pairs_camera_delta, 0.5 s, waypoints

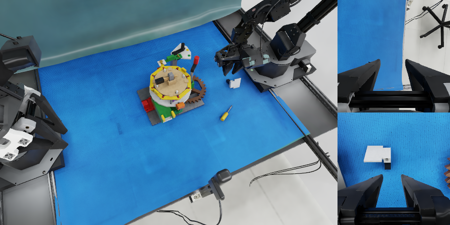R 241 -159 745, 0 59 81, -96 23 -17, 28. L -205 45 364, 55 49 67, 42 53 -74, 37. Camera 646, 2 -46 -89

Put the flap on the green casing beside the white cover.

R: position x=+7 y=+0 z=+5 rotation rx=-0.2 ry=+1.4 rz=-0.4 grip=+1 | L: position x=+0 y=+0 z=+0 rotation rx=+0.0 ry=+0.1 rz=+0.0 grip=+1
